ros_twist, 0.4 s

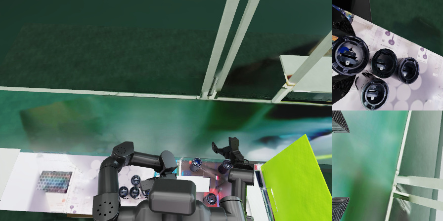R 477 -336 206, 79 22 -58, 29 -96 2, 105. L 165 127 154, -14 48 -87, 96 29 1, 63. Camera -4 28 1489, 48 -1 -88, 1 -100 1

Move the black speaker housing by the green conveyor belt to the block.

right_twist: {linear: {x: 0.000, y: 0.000, z: 0.000}, angular: {x: 0.00, y: 0.00, z: 0.00}}
right_gripper: {position: 0.105}
left_twist: {linear: {x: -0.013, y: 0.018, z: -0.068}, angular: {x: 0.00, y: 0.01, z: 0.01}}
left_gripper: {position: 0.051}
